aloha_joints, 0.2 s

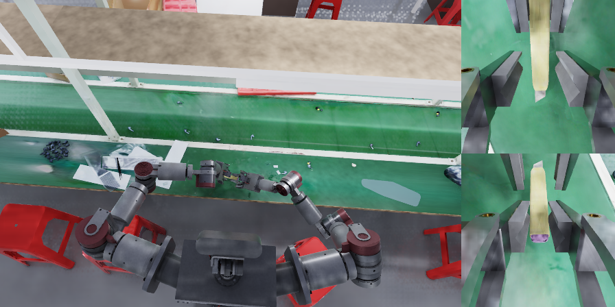R joints 138 -82 -118 -76 41 66 -38, 459 6 59, 41 61 -67, 91 -25 33, 18. L joints 9 89 0 -70 -64 70 17, 470 49 62, 30 -19 -93, -91 25 -34, 34. Camera -141 -7 1375, 49 3 -87, 7 -100 1
[0.161, 1.547, 0.001, -1.221, -1.119, 1.226, 0.299, 0.41, 2.406, -1.425, -2.063, -1.325, 0.717, 1.144, -0.660, 0.22]

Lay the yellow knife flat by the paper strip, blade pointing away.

[0.182, 1.564, 0.018, -1.175, -1.114, 1.192, 0.320, 0.39, 2.406, -1.425, -2.063, -1.325, 0.717, 1.144, -0.660, 0.07]
